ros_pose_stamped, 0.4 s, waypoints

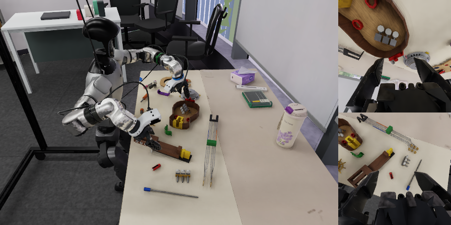R 219 -312 170, 61 22 -76, 34 -94 0, 81. L 352 131 85, 30 6 -95, -50 86 -10, 66. Camera 257 -963 768, 1 81 -59, 100 -2 0
right_pose: {position: {x: 0.2191, y: -0.3120, z: 0.1697}, orientation: {x: -0.925, y: -0.160, z: -0.339, w: 0.060}}
right_gripper: {position: 0.0810}
left_pose: {position: {x: 0.3519, y: 0.1315, z: 0.0848}, orientation: {x: -0.262, y: 0.953, z: -0.012, w: 0.152}}
left_gripper: {position: 0.0664}

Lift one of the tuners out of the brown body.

right_pose: {position: {x: 0.2190, y: -0.3121, z: 0.1698}, orientation: {x: -0.925, y: -0.160, z: -0.339, w: 0.060}}
left_pose: {position: {x: 0.3463, y: 0.0866, z: 0.0588}, orientation: {x: -0.087, y: 0.985, z: 0.013, w: 0.148}}
left_gripper: {position: 0.0662}
